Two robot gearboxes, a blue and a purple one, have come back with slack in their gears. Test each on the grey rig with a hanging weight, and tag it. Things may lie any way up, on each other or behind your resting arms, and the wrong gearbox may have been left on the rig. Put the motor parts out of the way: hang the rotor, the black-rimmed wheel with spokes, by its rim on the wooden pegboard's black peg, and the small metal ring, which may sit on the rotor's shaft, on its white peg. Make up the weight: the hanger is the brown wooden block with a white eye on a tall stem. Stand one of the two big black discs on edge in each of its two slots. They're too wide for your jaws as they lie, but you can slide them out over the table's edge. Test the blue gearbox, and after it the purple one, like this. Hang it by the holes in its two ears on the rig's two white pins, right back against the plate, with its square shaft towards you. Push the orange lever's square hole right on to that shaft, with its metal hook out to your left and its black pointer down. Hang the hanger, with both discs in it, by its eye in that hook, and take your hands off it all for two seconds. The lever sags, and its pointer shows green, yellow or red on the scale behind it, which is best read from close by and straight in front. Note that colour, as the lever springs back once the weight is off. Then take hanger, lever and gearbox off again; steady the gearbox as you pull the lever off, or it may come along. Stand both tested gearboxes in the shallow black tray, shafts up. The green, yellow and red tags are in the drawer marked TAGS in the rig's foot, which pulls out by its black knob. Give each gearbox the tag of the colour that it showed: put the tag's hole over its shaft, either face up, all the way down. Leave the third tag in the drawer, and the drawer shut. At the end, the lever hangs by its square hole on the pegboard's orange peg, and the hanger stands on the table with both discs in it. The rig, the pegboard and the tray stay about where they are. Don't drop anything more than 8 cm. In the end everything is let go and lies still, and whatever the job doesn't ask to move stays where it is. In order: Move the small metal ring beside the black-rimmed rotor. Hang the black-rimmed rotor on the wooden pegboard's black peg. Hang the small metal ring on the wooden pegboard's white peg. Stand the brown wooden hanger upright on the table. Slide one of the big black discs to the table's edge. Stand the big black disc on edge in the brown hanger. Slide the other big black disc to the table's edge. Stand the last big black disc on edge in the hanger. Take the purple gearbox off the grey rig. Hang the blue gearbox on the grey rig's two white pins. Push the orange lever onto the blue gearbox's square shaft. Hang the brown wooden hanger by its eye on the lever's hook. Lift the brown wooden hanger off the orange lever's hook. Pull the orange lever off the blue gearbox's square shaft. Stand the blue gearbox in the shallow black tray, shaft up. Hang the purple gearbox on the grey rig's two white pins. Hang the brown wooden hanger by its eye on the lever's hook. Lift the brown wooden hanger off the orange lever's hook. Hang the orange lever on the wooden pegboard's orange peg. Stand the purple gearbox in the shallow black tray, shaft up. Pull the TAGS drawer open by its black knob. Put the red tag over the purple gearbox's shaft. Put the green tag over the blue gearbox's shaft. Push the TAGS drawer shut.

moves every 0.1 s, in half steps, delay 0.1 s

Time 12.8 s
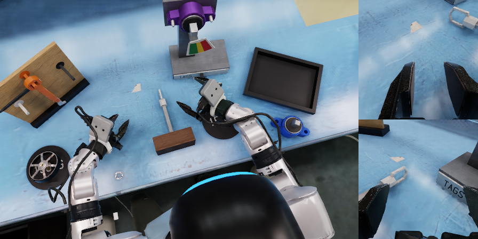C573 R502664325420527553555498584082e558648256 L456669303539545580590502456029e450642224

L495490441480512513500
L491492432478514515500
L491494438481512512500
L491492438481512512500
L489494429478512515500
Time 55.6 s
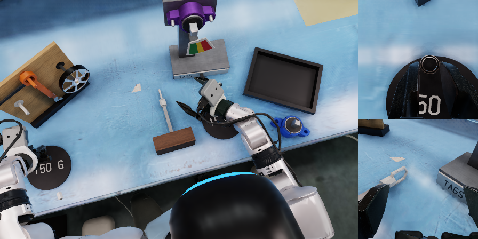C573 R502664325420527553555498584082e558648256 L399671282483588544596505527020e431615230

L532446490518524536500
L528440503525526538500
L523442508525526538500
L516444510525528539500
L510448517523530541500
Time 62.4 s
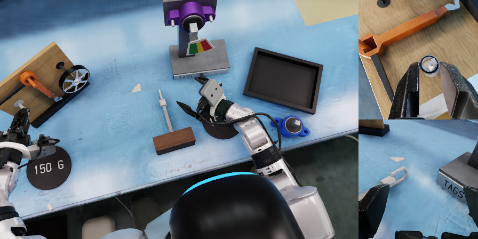C573 R502664325420527553555498584082e558648256 L401645302496531595466589469020e430614228

L494504509
L494502507
L498510501
L502514500
L502510500
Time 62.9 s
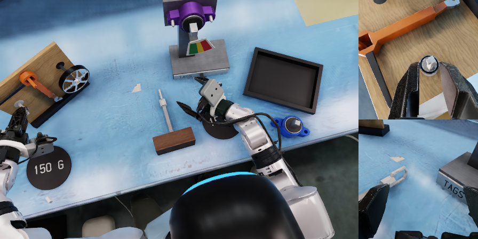C573 R502664325420527553555498584082e558648256 L399646303496531595466589469020e430615231

L504506501
L504502501
hold
L504502501
L503502503
L503502503
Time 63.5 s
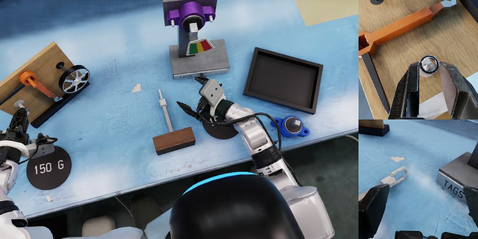C573 R502664325420527553555498584082e558648256 L399647303496532595466589469020e431615231

hold
hold
hold
L500500500500500502517
L500500500500500502517
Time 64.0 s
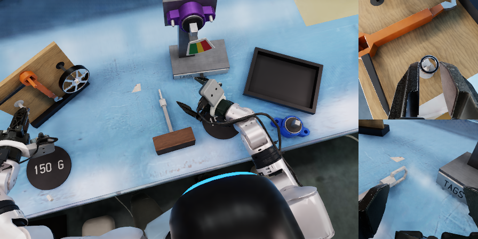C573 R502664325420527553555498584082e558648256 L399647303496532595466589469022e431615231

L498500500500500502511
hold
hold
hold
hold
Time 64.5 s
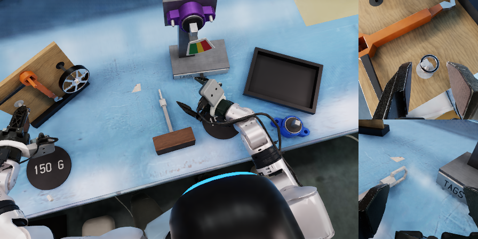C573 R502664325420527553555498584082e558648256 L399647303496532595465588469036e431615230

R517502496492492490468 L513494472
R533506492484484481468 L526490447500500498500
R531504493484486483481 L533476461505500495500
R533504492482486483500 L540472488508490484506
R542506490479482478500 L539468500509480473506
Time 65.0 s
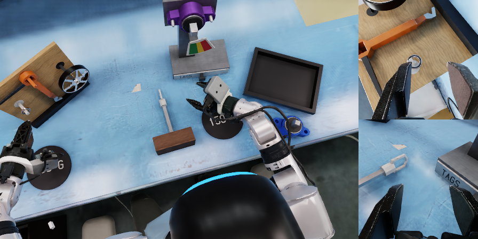C573 R507665324419539544548499588051e563645259 L403649294495536593467587464038e431612221

R554506491476478471500 L540476506507474467500
R554506489474478473500 L537474518507472465500
R555510487472478472500 L532480521505470464500
R555512485472480472500 L531490514502468461500
R557512488472480472500 L530492512502468461500
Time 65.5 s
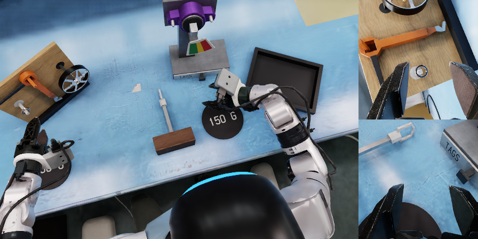C573 R518666321424562522532505595050e570637268 L411646295486537592495592462042e432610214

R557510488472480472500 L531496508500470461500
R560510491473480470500 L531498506499470463500
R563512489473480468500 L531498508499470463500
R545510495483488479500 L531498506499470463500
R527506501492496490500 L534502505497472462500
